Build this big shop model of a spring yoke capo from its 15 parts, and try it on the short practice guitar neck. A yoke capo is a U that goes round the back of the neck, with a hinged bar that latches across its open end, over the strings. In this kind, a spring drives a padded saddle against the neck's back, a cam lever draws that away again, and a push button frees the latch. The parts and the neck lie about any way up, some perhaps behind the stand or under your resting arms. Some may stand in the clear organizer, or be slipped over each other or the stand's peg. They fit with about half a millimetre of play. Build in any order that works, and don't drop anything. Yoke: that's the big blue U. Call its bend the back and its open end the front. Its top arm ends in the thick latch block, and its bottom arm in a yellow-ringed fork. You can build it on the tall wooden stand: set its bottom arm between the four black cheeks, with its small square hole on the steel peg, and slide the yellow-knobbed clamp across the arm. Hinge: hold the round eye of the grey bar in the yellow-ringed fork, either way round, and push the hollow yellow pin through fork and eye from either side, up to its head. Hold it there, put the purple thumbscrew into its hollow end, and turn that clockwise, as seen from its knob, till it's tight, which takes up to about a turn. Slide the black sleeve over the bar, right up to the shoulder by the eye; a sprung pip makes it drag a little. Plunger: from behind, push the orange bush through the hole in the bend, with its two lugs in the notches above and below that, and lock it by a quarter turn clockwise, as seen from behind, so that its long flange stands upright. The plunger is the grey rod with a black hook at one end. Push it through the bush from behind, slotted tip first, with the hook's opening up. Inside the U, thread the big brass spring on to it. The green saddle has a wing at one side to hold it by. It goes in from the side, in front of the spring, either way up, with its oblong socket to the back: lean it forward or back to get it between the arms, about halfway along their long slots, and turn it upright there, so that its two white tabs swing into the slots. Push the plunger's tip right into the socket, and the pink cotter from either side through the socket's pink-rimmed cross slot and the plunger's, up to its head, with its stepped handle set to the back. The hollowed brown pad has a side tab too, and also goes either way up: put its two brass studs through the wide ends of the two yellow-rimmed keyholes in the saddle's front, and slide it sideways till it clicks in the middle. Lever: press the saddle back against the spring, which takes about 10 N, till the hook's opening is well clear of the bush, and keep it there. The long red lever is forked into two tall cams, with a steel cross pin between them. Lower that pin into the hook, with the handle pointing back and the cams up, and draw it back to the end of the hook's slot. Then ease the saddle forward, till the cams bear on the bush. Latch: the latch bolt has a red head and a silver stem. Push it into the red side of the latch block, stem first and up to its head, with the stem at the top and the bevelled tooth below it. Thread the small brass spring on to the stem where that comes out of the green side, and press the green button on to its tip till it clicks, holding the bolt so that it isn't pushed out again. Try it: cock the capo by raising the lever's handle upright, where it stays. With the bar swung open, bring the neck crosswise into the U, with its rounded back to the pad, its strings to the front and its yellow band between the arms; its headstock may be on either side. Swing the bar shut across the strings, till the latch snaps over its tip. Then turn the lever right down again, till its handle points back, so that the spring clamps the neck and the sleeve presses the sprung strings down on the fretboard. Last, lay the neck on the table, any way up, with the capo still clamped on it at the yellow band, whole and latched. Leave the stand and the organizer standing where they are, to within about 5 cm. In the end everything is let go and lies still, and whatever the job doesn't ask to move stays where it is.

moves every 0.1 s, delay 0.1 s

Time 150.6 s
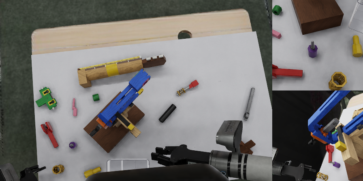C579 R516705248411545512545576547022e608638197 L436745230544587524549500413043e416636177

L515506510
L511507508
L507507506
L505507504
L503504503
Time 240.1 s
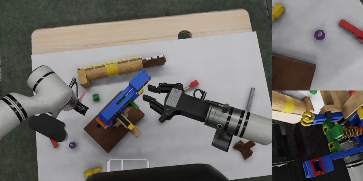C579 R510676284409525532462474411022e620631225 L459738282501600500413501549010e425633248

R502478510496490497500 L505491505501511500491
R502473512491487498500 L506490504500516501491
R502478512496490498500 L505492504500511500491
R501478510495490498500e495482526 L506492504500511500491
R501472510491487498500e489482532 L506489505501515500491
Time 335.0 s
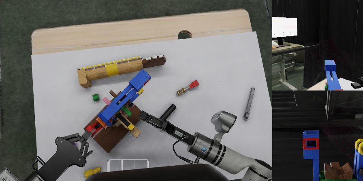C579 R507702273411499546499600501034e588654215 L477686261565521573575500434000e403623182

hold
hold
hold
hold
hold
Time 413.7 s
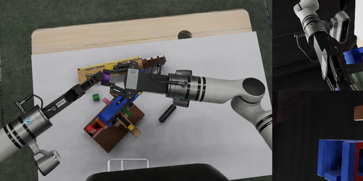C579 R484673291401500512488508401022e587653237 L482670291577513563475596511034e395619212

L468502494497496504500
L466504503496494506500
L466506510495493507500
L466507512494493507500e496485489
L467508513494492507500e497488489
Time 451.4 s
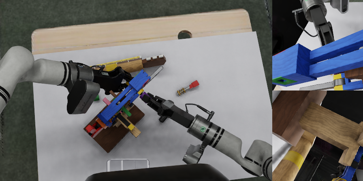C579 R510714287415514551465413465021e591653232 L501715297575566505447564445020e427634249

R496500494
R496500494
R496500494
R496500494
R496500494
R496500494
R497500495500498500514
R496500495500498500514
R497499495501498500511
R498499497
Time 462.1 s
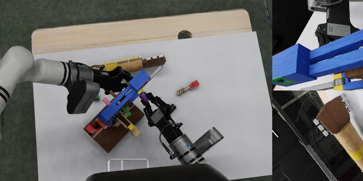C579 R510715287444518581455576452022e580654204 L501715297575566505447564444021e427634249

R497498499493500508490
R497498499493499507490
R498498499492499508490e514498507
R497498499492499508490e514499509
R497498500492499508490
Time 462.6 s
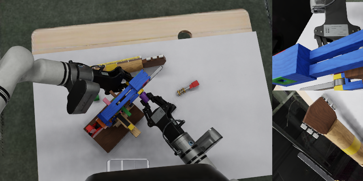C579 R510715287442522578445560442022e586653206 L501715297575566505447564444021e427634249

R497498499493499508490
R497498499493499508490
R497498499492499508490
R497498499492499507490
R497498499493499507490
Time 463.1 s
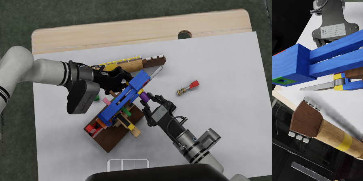C579 R510715287438525575437541434022e591653209 L501715297575566505447564444021e427634249

R497498499493499508490
R497498499493499508490
R497498499493499508490
R497498499492499508490
R497498499492499508490
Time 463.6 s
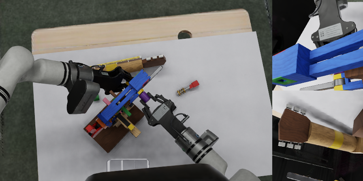C579 R510715287434527571432520429022e594652213 L501715297575566505447564444021e427634249

R497498499493499508490
R497498499493499507490
R497497499493499507490
R497497499492499508490
R497498499492499508490
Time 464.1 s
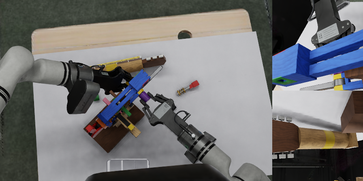C579 R510715287431528567430499428022e598651217 L501715297575566505447564444021e427634249

R497498499493499508490
R497497499493499508490
R497497499493499508490
R497497499493499508490
R497497499493499508490e500500503
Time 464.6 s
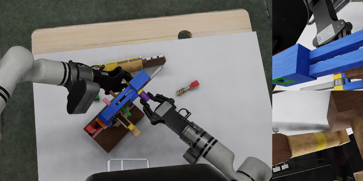C579 R510715287427527562432477430022e600650223 L501715297575566505447564444021e427634249

R497497499493499508490e499500502
R497498499494499508490
R497498499493499508490
R497497499493499508490
R497497499493499508490
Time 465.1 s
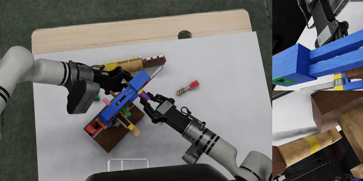C579 R510715287423525559437456436022e599650226 L501715297575566505447564444021e427634249

R497497499493499508490e497501501
R497497499493499508490e497502499
R497497498493499508490
R497497498493499508490
R497497499493499508490
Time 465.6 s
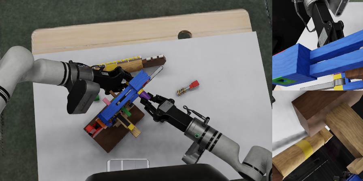C579 R510715287419522555445438444022e598650228 L501715297575566505447564444021e427634249

R497497499493499509490
R497497499493499509490e492504500
R500500500500500500490
R500500500500500500490
R500500500497500503490
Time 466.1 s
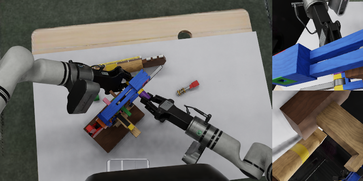C579 R509715287417519553451428450022e596651229 L501715297575566505447564444021e427634249

hold
hold
hold
hold
L500500499499500500514
L500500499499500500514
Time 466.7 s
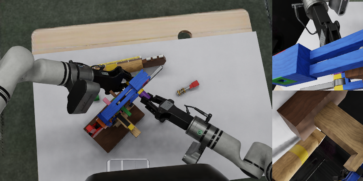C579 R509715287417519552453427451022e595651230 L501715297575566505447564444021e427634249

L501500499500500500511
hold
hold
hold
hold
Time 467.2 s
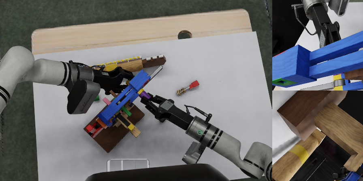C579 R510715287417519552453427451022e595651230 L501715297575566505447564444032e426633248

L493494500
L486487499
L481485499
L482485499
L490491500
L497497501
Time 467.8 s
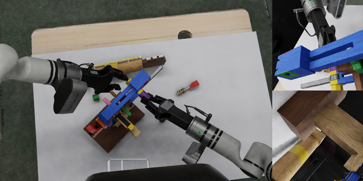C579 R510715287417519552453427451022e595651230 L494709297575566505447564444032e420631247

L501499500
hold
L502499500
L502498500
L502499500
hold
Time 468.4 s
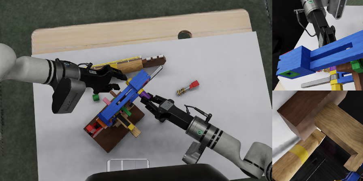C579 R510715287417519552453427451022e595651230 L494709296575566505447564444032e420630247

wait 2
R500499500500500500514
R500499500500500500514
R500500499500500500511
R501502499
R501502499
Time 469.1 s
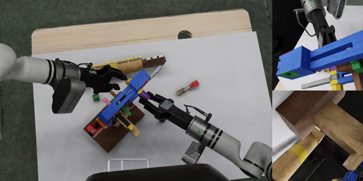C579 R509714287417518553453427451034e596651230 L494709297575566505447564444032e420630247

hold
hold
R510499493
R519497487
R521499486501497497500
R517500488503494495500
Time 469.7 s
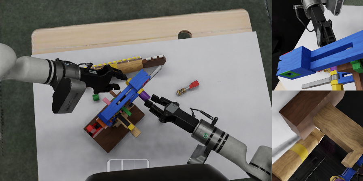C579 R514714284417518552453427451034e599650228 L494709297575566505447564444032e420630247

R510504492505490492500
R504506494506487490500e512491509
R501507496507486489500e511491511
R502509495507486488500
R501508495507486488500
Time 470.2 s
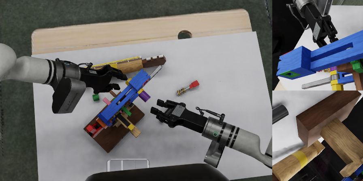C579 R517716280411527537454440435034e605645233 L494709297575566505447564444032e420630247

R501508496507485488500
R502508496507485488500
R502508497508486488500e506488516
R502508496508486488500e504489515
R503508497507486489500
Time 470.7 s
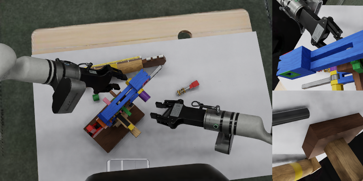C579 R517719278411542519463458417034e609638243 L494709297575566505447564444032e420630247

R503508497507485489500
R502508497507485488500
R502507498508486488500
R503508498508486488500e497487518
R503508498507486488500e495488518
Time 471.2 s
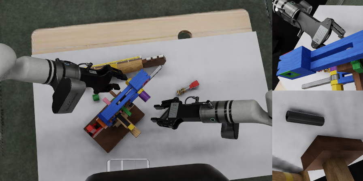C579 R517723275419558502479475406034e608631255 L494709297575566505447564444032e420630247

R502508498509485489500
R502508498509485489500
R502507499508485489500
R501506500508485489500
R502506500508486489500
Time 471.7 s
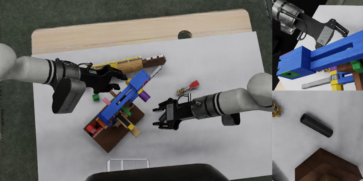C579 R518727273433574491502489401034e603623266 L494709297575566505447564444032e420630247

R501505499508486489500e482488517
R501507499509484489500
R500507498509482490500
R500506498509483490500
R500506496508483489500
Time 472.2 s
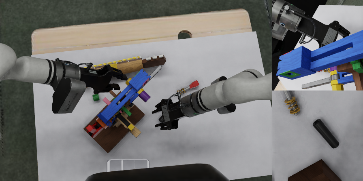C579 R519731272453587487524499403034e592618275 L494709297575566505447564444033e420630247

R500506497508483489500
R500506497508483490500
R500507496508483490500e476503504
R500507496507485489500
R499506496507485490500
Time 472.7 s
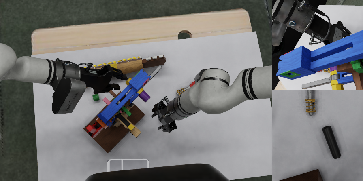C579 R520734271475596489550503413034e580617279 L494709297575566505447564444033e420630247

R499503498505490494500e489509497
R500504498504491494500e492513495
R502506497505490492500
R499504497504491494500
R499504498504490493500
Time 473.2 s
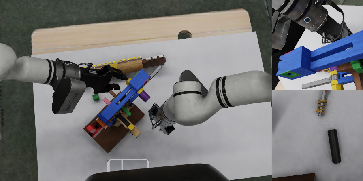C579 R520737270490599494566503425034e570621279 L494709297575566505447564444033e420630247

R502505499506489491500e483517491
R499504497504491494500e492520489
R501503496501496497500
hold
hold
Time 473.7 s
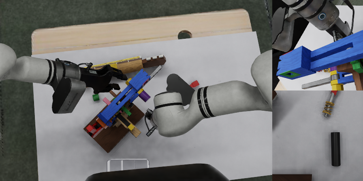C579 R521738269500600500575500434034e564625276 L494709297575566505447564444033e420630247

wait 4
R508508510
R517515520
R522517522e521515491
R518516518e520519488
R517516512
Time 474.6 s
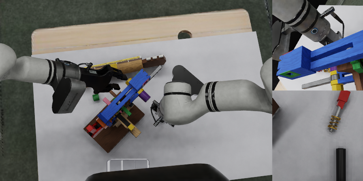C579 R526743277500600500576500435034e569629275 L494709297575566505447564444033e420630247

R513513509
R506508506
R503509502e504514489
R501511500e502516487
R503512498
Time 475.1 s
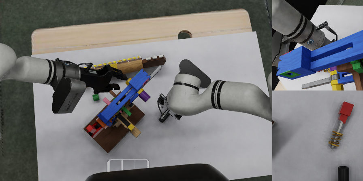C579 R530749281500600500576500434034e572634271 L494709297575566505447564444033e420630247

R501506499
R499505499
R499506499
R499506498
R499506498e499508492
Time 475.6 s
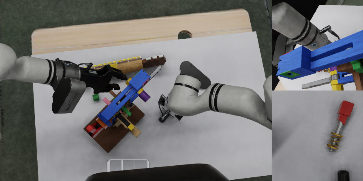C579 R531753281500600500575500434034e571637268 L494709297575566505447564444033e420630247

R500507499e499509492
R501505498
R500502498
hold
hold
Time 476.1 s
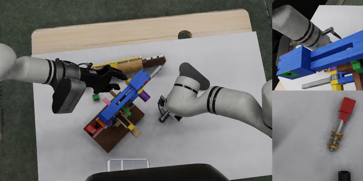C579 R531755281500600500575500434034e570639266 L494709297575566505447564444033e420630247

hold
R500500500500501500466
R500500500500501500466
R500500500500500500480
R500500500500500500483
R500500500500500500483
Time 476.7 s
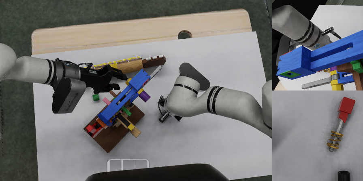C579 R531755281500600500575500434018e571639266 L494709297575566505447564444033e420630247

R500500500500500500483
R500493500
R500486500
R501480502
R503476503
R503485503
R503496503
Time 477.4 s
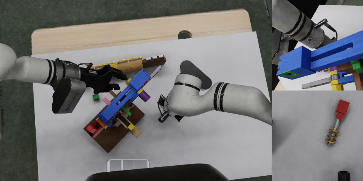C579 R530747280500600500575500434018e574635269 L494709297575566505447564444033e420630247

hold
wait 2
R501494500502493502490
R501487500503485505490
R503485502504482506490
R504486504504483506490
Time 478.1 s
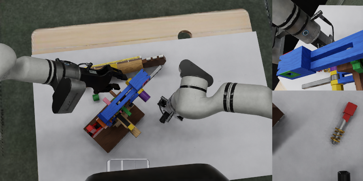C579 R530743280495600502584506446018e580633270 L494709297575566505447564444033e420630247

R503486502504483506490e525495496
R503486502504483505490e525496494
R504486501504484505490
R503485502504484506490
R503485502504483506490
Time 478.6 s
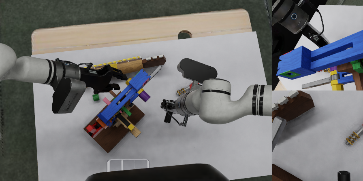C579 R530735281483598506596518477019e591629269 L494709297575566505447564444033e420630247

R503486501504483506490
R502486500503483506490e520491494
R503485500503484505490e519491493
R502485500503485506490
R502485500503483506490
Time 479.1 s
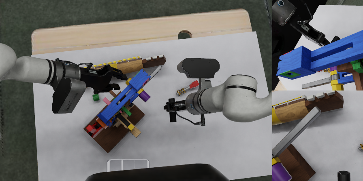C579 R531727281470595505595529512019e601623268 L494709297575566505447564444033e420630247

R502485501503484506490
R501484501504484506490e514488496
R501485501504484506490e513490495
R502486499502484506490
R502485501503485506490
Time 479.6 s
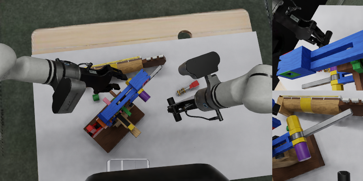C579 R531720280459591499581537545018e608615267 L494709297575566505447564444033e420630247

R502484502503485506490
R501485501503485506490
R502485500502485505490
R502486499502484505490
R501485500502485506490e505505494
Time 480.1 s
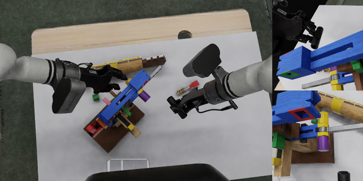C579 R531712280451587490557541571019e611612266 L494709297575566505447564444033e420630247

R502485498502484506490e503505495
R501486496502484506490
R500486497502484506490
R500485498503483506490
R500484499503483506490
